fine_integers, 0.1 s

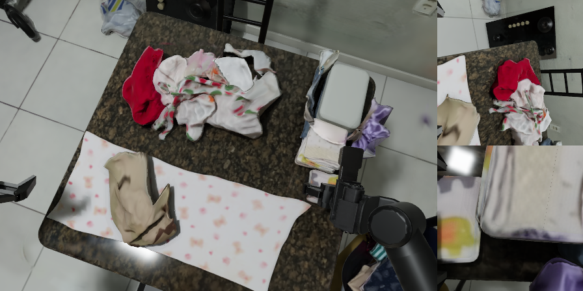R 463 -211 18, 34 5 -94, 15 -99 0, 100. L 260 475 223, 77 -23 -60, -27 -96 2, 107. Camera 219 14 959, 27 9 -96, 32 -95 0
46256,-21087,1793,-30609,-2379,-5456,10005,26025,47506,22275,26674,-3597,13266,10660

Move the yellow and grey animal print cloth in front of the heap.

46216,-20903,1709,-30545,-2386,-5451,7244,26024,47504,22269,26676,-3598,13264,10660
